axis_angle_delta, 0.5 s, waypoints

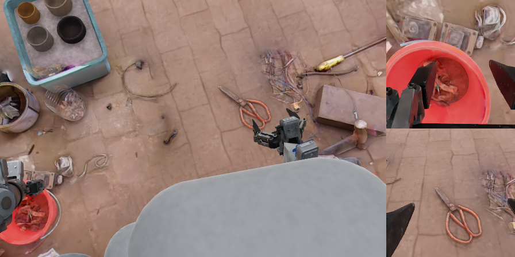R 306 -220 232, 81 10 -58, 13 -99 1, 101. L 234 487 169, 22 12 -97, 2 -99 -12, 58. Camera 98 35 1189, 21 -4 -98, -17 -98 0

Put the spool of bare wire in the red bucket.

left position: 5.9 -4.4 -2.1; rotation: 0.45 0.66 -0.60 5.8; gripper: 6.0
